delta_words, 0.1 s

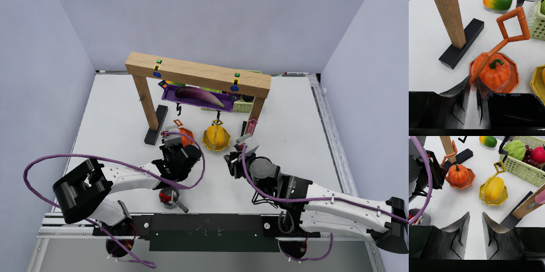R 92 739 361, -53 25 81, 84 2 54, 22. L -121 836 463, -27 24 93, 96 1 28, 11. Camera 944, 1 86 51, 100 -1 0

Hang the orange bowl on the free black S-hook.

R right 0 close 1 L left 4 up 10 away 4 tipaway 1 ccw 2 close 11
